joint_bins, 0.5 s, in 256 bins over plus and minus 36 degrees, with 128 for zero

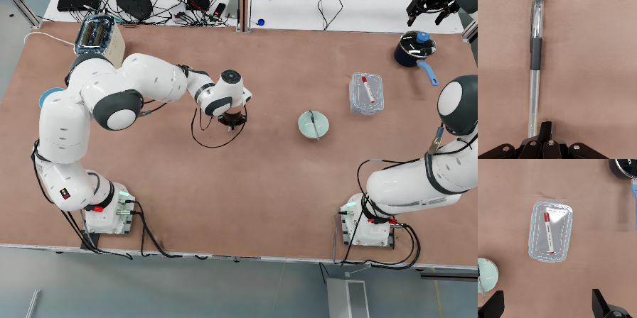R joints 1 0 -8 -92 -2 89 -11, 539 -600 459, -4 -4 -100, 7 -100 3, 89. L joints -53 34 -1 -112 0 145 -55, 366 36 17, 0 0 -100, 2 -100 0, 1. Camera -249 -24 1133, 38 2 -93, 5 -100 0

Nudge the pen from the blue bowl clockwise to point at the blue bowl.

128 128 128 128 128 128 128 255 141 114 129 101 128 141 142 1
